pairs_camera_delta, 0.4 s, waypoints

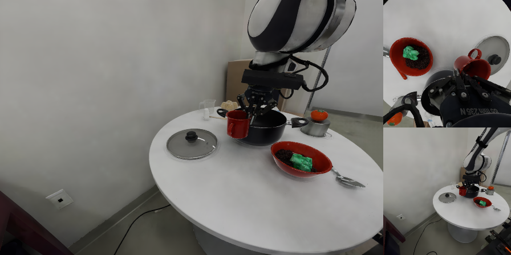R 211 -26 477, -6 85 52, -92 -25 31, 8. Camera 370, -7 -88 -47

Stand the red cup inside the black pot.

position x=+5 y=-64 z=-21 rotation rx=-0.5 ry=-3.7 rz=-1.7 grip=-8
